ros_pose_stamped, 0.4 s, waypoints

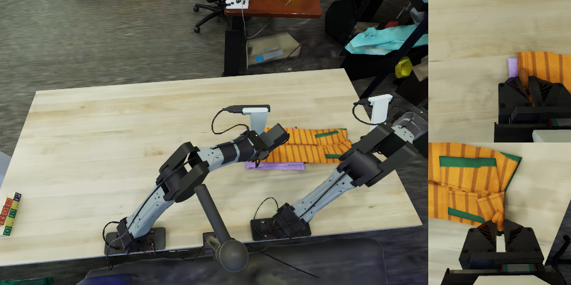R 249 -599 38, 24 6 -97, 16 -99 -3, 12. L 351 -197 40, 69 -4 -72, -7 -100 -1, 12. Camera -112 -20 851, 48 -3 -87, -8 -100 -1
right_pose: {position: {x: 0.2492, y: -0.5989, z: 0.0377}, orientation: {x: -0.989, y: -0.079, z: -0.121, w: 0.022}}
right_gripper: {position: 0.0118}
left_pose: {position: {x: 0.3515, y: -0.1968, z: 0.0399}, orientation: {x: 0.927, y: -0.037, z: 0.374, w: 0.009}}
left_gripper: {position: 0.0116}

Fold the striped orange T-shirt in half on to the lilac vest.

right_pose: {position: {x: 0.2488, y: -0.5985, z: 0.0432}, orientation: {x: -0.989, y: -0.081, z: -0.123, w: 0.020}}
right_gripper: {position: 0.0000}
left_pose: {position: {x: 0.3524, y: -0.1962, z: 0.0387}, orientation: {x: 0.926, y: -0.038, z: 0.377, w: 0.005}}
left_gripper: {position: 0.0000}
